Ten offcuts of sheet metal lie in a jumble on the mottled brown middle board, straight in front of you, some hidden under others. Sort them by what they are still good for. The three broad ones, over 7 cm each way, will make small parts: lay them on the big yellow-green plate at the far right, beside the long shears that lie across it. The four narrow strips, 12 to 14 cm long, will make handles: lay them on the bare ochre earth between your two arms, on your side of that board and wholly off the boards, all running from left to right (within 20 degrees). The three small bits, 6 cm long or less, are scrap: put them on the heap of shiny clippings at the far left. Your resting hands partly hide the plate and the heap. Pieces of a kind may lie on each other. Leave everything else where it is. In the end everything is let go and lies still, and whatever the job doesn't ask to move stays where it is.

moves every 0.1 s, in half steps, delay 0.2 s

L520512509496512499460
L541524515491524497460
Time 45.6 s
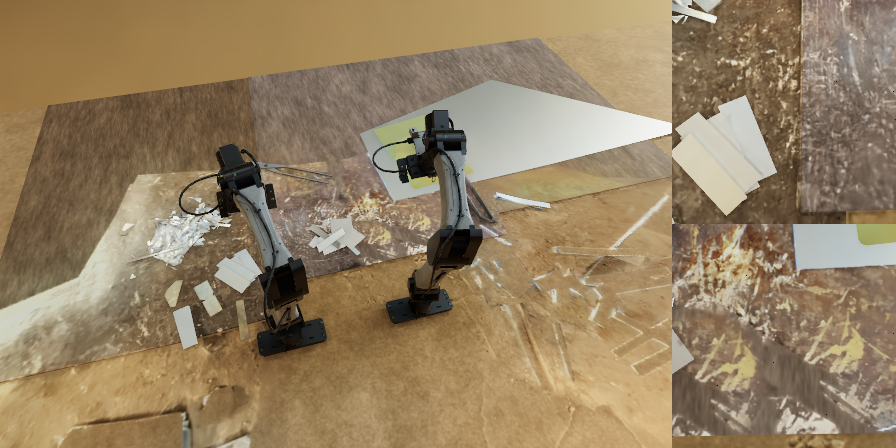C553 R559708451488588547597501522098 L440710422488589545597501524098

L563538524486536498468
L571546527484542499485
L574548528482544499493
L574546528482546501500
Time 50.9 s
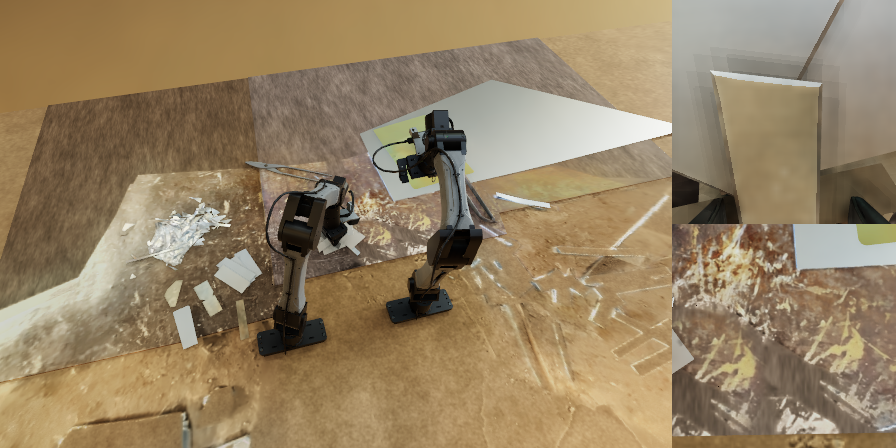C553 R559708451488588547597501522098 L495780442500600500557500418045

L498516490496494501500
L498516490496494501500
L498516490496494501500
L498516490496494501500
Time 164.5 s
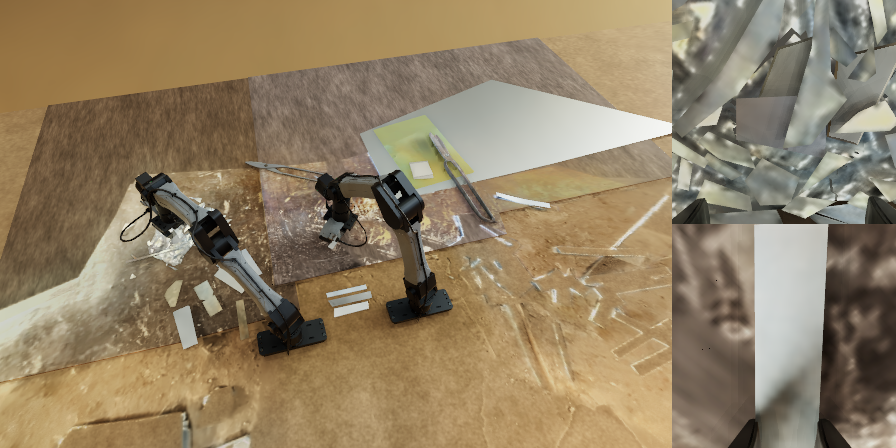C553 R503781452499600500413499549022 L366768443487599509559501580057

R484408515512500512500 L499438504510500511500
R486420512512500510500 L499450504508500509500
R489428510512500510500 L499456504508500509500
R489430510512500508500 L499456504508500509500
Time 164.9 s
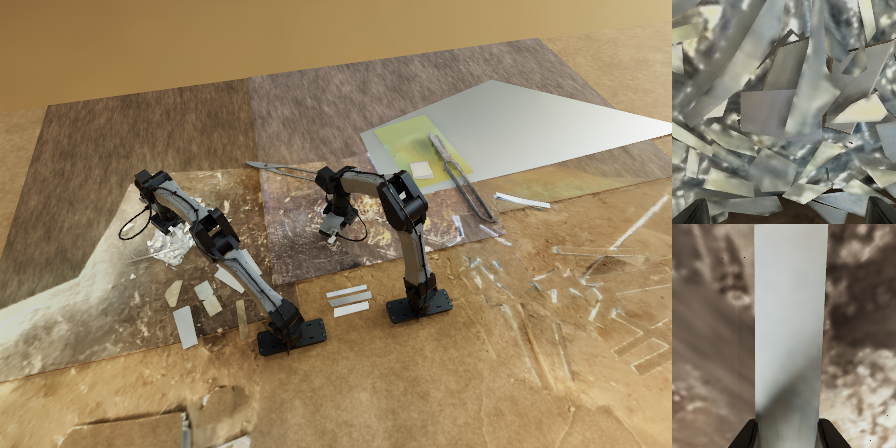C553 R502774452498600501413498549022 L366765443485598511559500580057

R491428508510500509500 L500458502507500507500
R489428508510500509500 L500468502505500505500
R489430508510500511500 L500488502
R488436512512500512500
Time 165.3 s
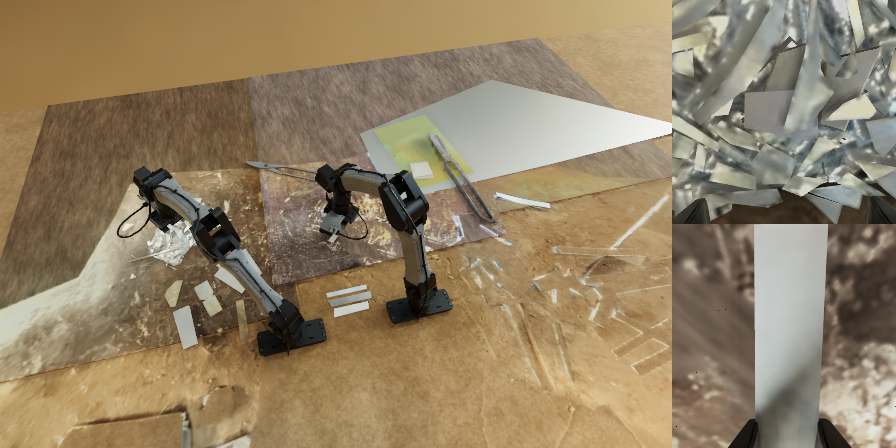C553 R503771451500600499413500549022 L366760443482597513559500580057

R486440512514500512500 L500508502
R488442512514500510500 L500508502
R488444512512500510500 L500508502
R488446512512500510500 L500506500
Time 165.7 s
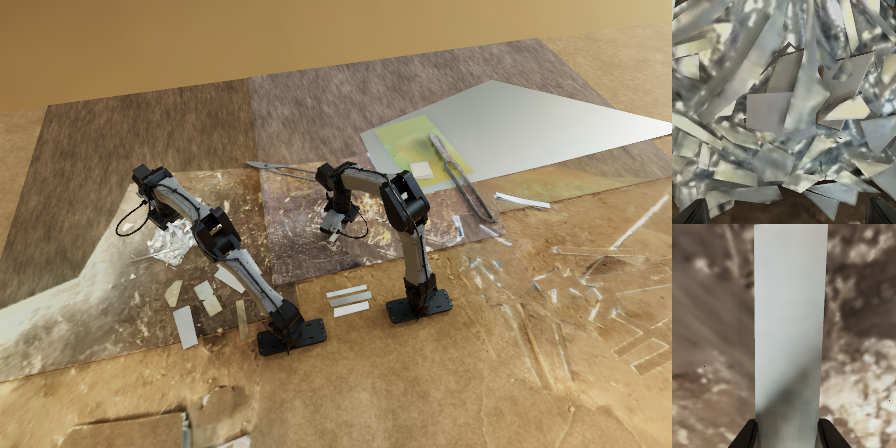C553 R503769451500600499413500549022 L366758443481597514559500580057

R486446512512500510500 L500506500
R488454512512500510500 L500506500
R493472505507500507500 L500506502
R498492500 L500506500
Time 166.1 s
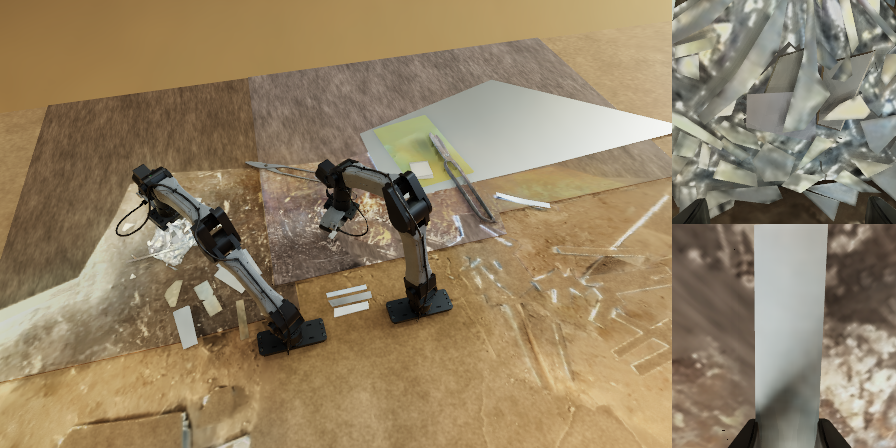C553 R502765452497600503413496549022 L366758443481597514559500580057

L500506500
L500506500
L500506500
L500506500
R501502471498512498500 L500506500
R505504444497524496500 L500506500
R511506419495536497500 L500506500
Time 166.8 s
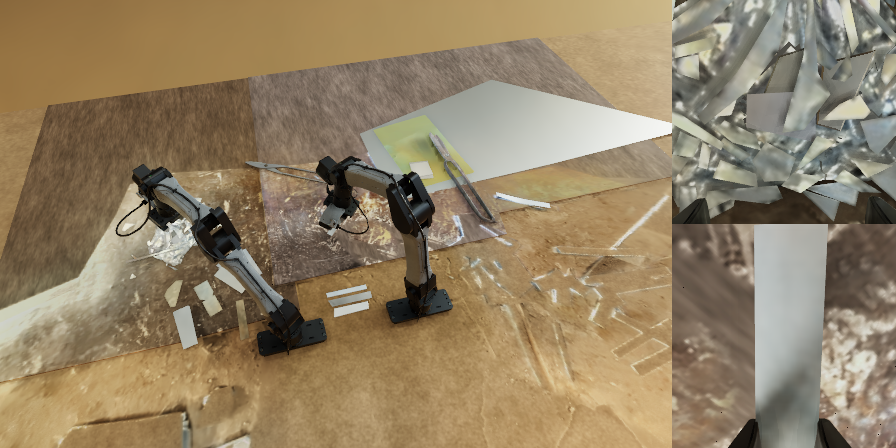C553 R502762453495600505413493549022 L366758443481597514559500580057

R513508405495542497500 L500506500
R513510421495540497500 L500504500
R513512423495544497500 L500506500
R517514420495546495500 L500504500
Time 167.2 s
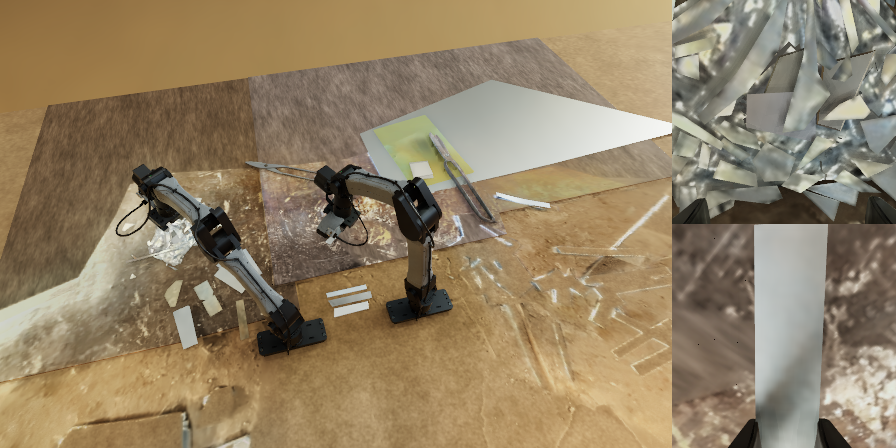C553 R503761443496600504419494558022 L366758443481597514559500580057

R516514426495542495500 L500504500
R515514422495544497500
R519516418493548495500
R518516424493542495500
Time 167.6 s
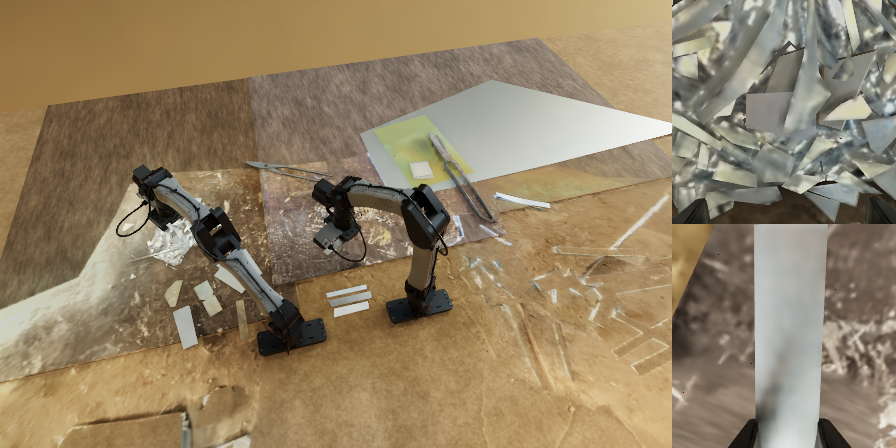C553 R503761431496600503430495572022 L366759443481597514559500580057

R518524424493546495500
R521534417493548495500
R520536426493542495500
R514552441495546497500
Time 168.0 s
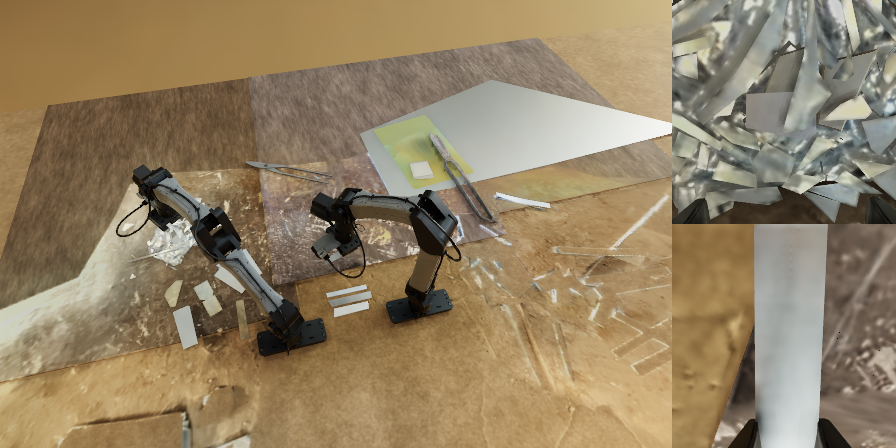C553 R505763417498600502446497584022 L366759443481597514559500580057

R512568449495548497500
R517568455493544495500
R519574466493538493500
R514584477493532495500
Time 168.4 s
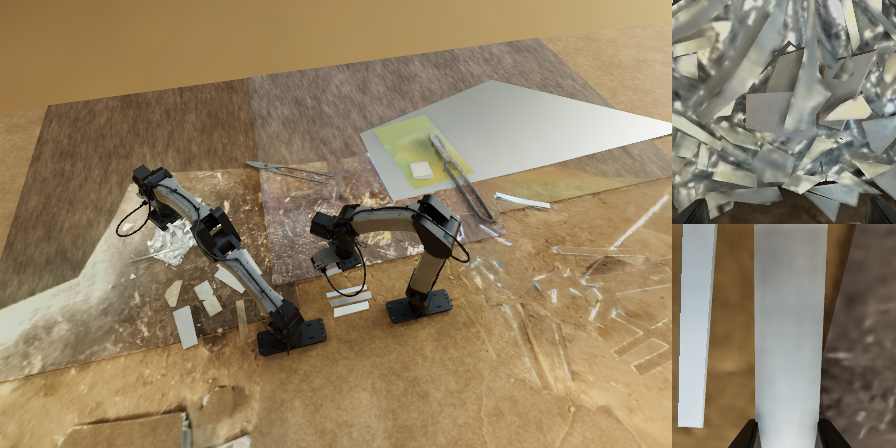C553 R506769409497600502464497593022 L366759443481597514559500580057

R519580479490522491500
R525568478490512488500
R519546481492506491500
R517536483493504493500
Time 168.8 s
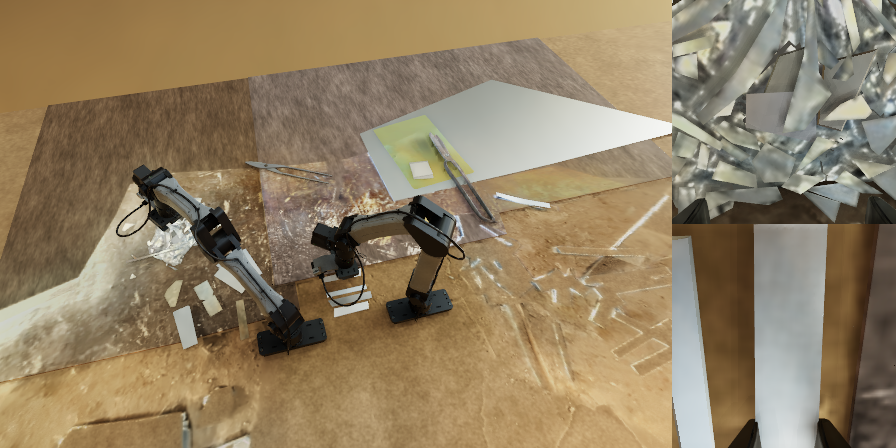C553 R506779407496600502477497597022 L366759443481597514559500580057

R517530483493502493500
R517528483492502491500
R517526483492502491514
R517526483493502493512
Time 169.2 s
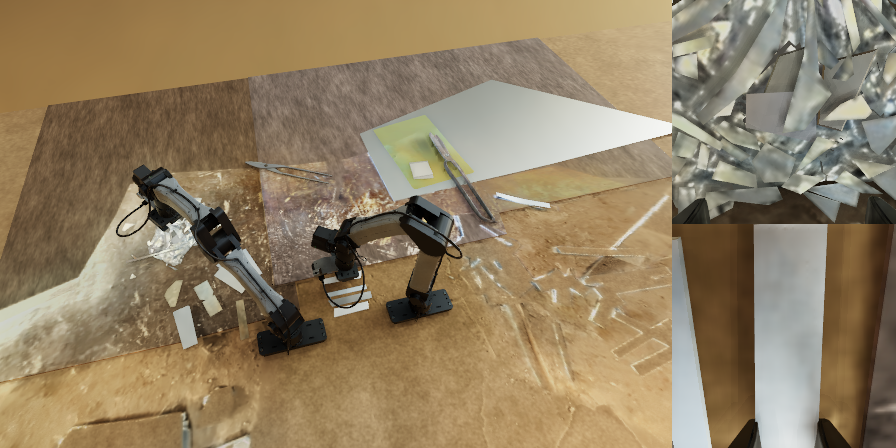C553 R506781407496600502478497598022 L366759443481597514559500580057

R515524483493502493506
R517524483493502493500
R514518486493502493500
R507512491
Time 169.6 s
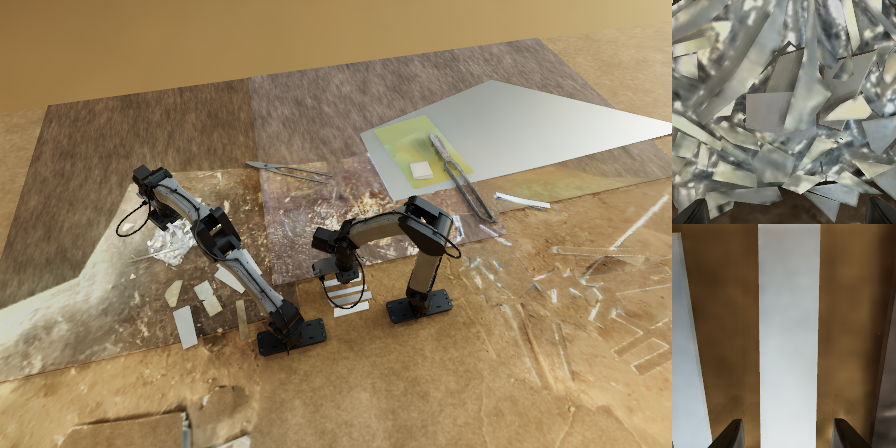C553 R507782406498600501479498598033 L366759443481597514559500580057

R495494497501500504500
R490478502504500512500
R479460508507500519500
R468444513511500527500
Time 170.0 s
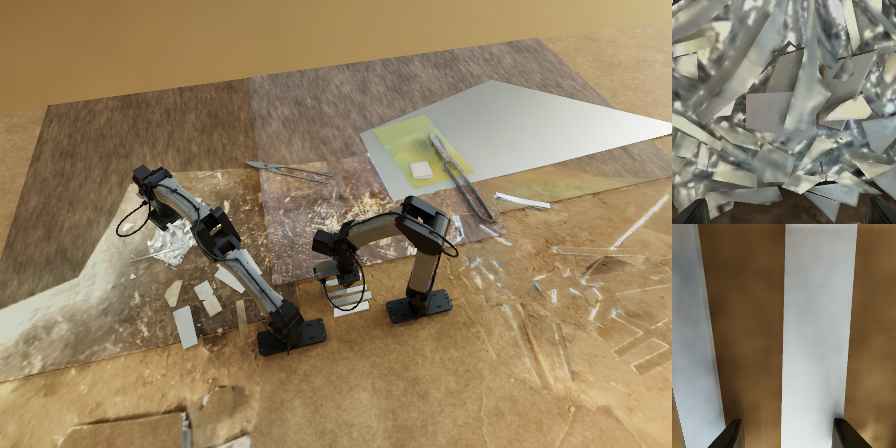C553 R508784405500600499479501598033 L366759443481597514559500580057

R462428516511500527500
R459416519510500525500
R472410513507500517500
R483408509506500513500
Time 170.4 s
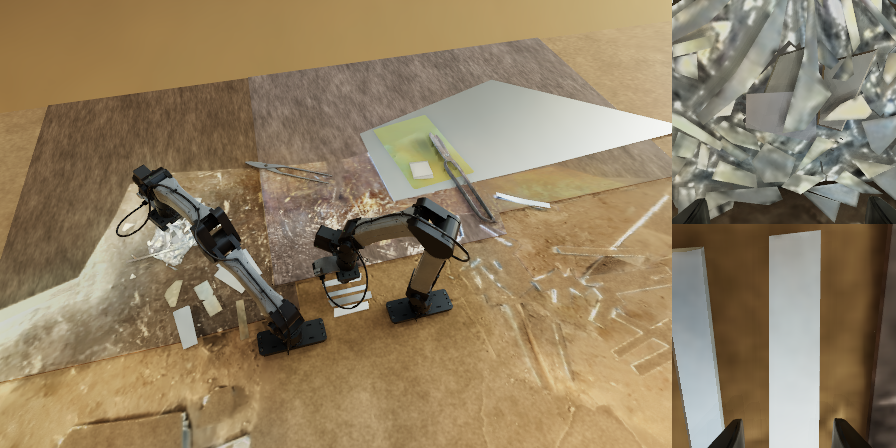C553 R505778406491600502479496598033 L366759443481597514559500580057

R498420502503500506500
R504430501503500504500
R497448505503500506500
R489460506504500510500
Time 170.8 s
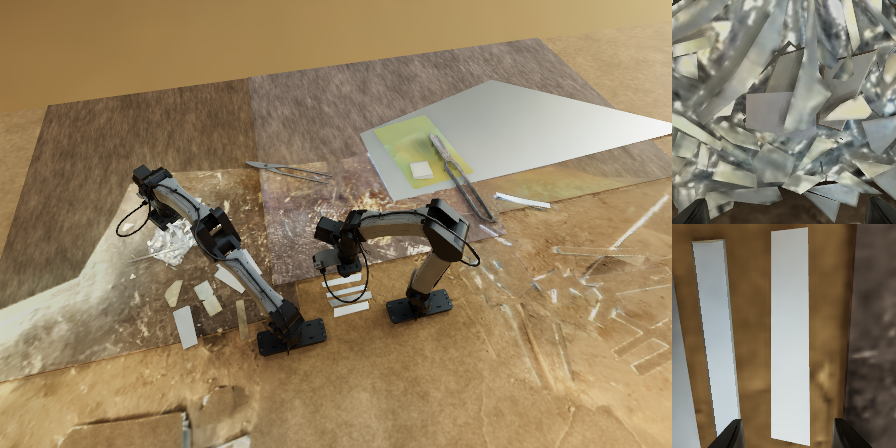C553 R506768405491600502479496598033 L366759443481597514559500580057

R485468509504500510500
R485470509504500510500
R485470509506500509500
R485472509506500509500
